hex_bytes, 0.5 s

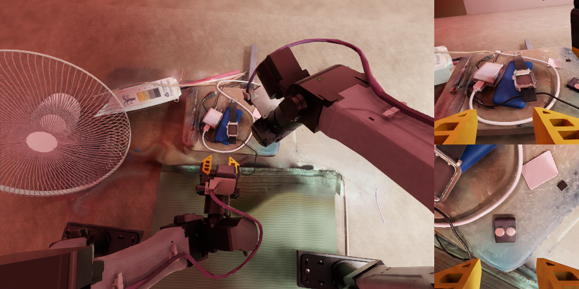R 122 474 170, -5 99 14, 82 -4 58, 39. L -5 476 88, 7 18 98, 99 7 -9, 40. Camera 544, -3 96 26, 100 3 0

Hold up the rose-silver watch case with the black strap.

7B07EC91981B74D7FB9696F68C18CA7E680C7F5950
